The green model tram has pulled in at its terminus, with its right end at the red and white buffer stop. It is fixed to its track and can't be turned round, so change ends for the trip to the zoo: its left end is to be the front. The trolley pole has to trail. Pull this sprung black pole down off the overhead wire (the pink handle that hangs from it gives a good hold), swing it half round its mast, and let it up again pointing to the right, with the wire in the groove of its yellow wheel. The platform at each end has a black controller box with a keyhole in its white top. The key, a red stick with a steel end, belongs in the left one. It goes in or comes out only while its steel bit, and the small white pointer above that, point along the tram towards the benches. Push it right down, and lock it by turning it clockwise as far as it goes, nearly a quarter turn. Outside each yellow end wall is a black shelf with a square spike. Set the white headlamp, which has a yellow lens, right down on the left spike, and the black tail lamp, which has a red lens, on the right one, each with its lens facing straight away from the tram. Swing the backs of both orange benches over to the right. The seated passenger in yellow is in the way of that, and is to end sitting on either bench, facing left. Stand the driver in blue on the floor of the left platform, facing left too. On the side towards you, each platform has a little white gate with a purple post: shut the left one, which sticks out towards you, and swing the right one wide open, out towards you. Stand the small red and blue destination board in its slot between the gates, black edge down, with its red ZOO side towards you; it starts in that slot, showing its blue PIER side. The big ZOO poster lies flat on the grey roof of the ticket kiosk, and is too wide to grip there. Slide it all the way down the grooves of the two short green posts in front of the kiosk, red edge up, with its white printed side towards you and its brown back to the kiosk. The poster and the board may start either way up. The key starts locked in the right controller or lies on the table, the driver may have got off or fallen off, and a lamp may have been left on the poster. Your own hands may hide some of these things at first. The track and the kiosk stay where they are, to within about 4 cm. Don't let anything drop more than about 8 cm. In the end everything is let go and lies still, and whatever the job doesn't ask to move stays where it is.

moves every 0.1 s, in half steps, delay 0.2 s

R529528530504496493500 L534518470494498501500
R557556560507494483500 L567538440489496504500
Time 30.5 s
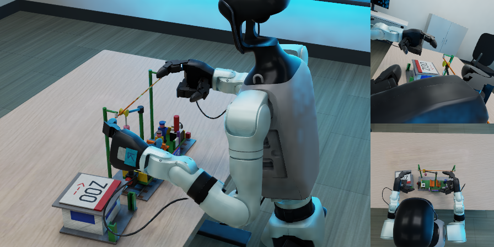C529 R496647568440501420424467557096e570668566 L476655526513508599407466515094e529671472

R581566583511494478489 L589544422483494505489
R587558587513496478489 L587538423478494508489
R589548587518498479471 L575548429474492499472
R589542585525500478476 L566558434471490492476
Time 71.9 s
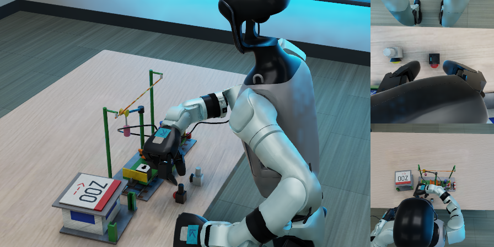C529 R499693530531594486461499408037e537659571 L517694485539557572412502547027e552643446

R509532496
R509530494
R509524496500498498500
R511522496
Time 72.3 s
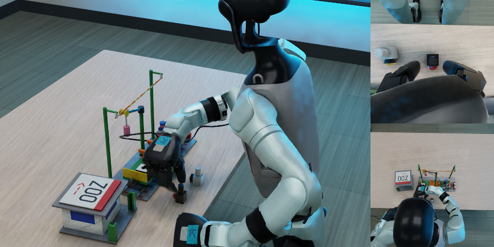C529 R499698529530594486461499408037e537659570 L517694485539557572412502547027e552643446

R511522498
R511520496
R511522496
R511520496
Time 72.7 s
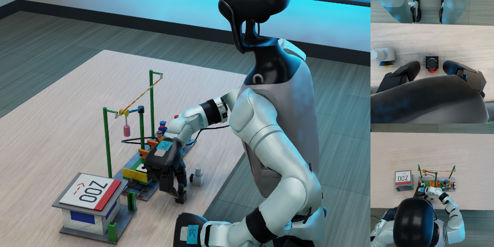C529 R499701528530594486461499408037e537660569 L517694485539557572412502547027e552643446

R511516496
R509510498
R507506497
R507504497
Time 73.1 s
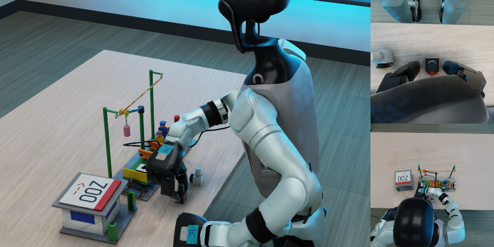C529 R500703528530594487461499408037e537660568 L517694485539557572412502547027e552643446

R507504497
R506504499
R504504499
R504502499
hold
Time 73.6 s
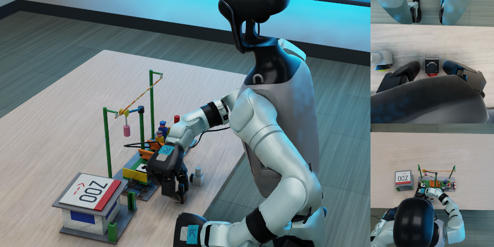C529 R501703528531594486462499408037e537660568 L517694485539557572412502547027e552643446

hold
hold
hold
R498500500498500500461
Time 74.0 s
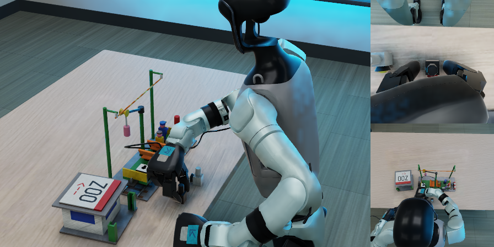C529 R501704528531594487462500408037e537660568 L517694485539557572412502547027e552643446

R498500502498500500461
R500500502500500500472
R498500502500500500481
R498500502500500500481
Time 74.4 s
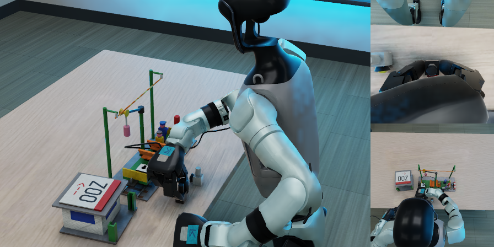C529 R501704528532594486462499407021e537660568 L517694485539557572412502547027e552643446

R500500500500500500481
hold
hold
hold
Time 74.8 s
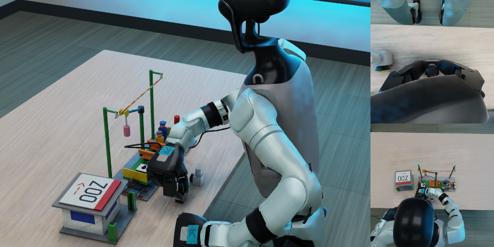C529 R501704528531594486462499408021e537660568 L517694485539557572412502547028e552643446

hold
R499474504
R498448510500502500490
R495424546502514500490
R494416582506526501490
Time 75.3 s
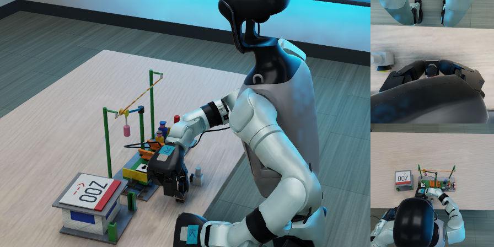C529 R501703528532594487463500407021e537660568 L517694485539557572412502547028e552643446

R498422612509540498490
R503430619507548493490
R508440624508556489490
R511444629508562489490
